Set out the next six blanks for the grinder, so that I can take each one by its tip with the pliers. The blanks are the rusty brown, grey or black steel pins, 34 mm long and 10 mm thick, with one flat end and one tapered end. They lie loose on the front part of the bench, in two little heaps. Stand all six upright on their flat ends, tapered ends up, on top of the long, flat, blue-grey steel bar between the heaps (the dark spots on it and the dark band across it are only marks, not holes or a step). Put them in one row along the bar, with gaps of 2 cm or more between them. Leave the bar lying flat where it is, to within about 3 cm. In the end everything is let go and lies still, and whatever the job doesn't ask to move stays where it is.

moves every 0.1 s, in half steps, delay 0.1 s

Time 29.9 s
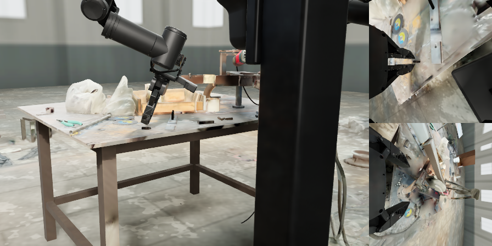C510 R599503640446555564576500564108e648463515 L465557576463593504489500401018e435459534

L504520497e506516489
L502516500e505514487
L500512498
L500504500500500500482
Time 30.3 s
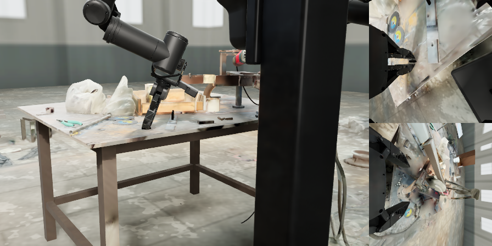C510 R599503640446555564576500564108e648463515 L465561575463593504489500401018e436462534

L500502502500500500482
L500500500500500500489
L500500500500500500492
L500500500500500500492
